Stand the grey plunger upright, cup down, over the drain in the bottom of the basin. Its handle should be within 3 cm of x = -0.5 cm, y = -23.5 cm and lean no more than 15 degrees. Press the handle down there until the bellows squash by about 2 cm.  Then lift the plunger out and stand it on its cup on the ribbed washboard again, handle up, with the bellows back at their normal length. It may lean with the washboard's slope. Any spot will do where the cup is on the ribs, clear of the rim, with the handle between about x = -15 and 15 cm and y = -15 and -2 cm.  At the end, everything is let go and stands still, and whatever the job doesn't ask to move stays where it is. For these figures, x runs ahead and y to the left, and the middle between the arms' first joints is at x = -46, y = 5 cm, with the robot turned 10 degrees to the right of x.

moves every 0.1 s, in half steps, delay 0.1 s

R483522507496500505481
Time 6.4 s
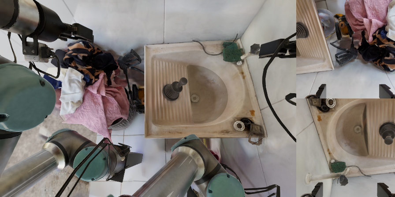C569 R583590312509587548401501516088 L441588336510587549401502517087

R468546514492498510481
R440582526488498517481
R420612536484498522490
R402636545480496527500
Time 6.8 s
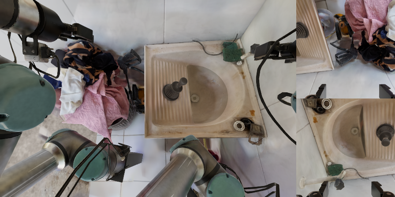C569 R579595313505589546401498516070 L441588336510587549401502517087

R391650547477496530500
R386658550476496532500
R384662549476496532500
R384666549477496530500
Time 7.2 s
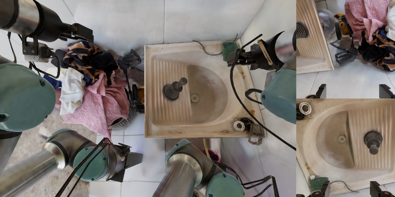C569 R567612319493592538402487515068 L441588336510587549401502517087

R384668549477496530500
R386670550480496529500
R388672549480496529500
R393670546481498525500
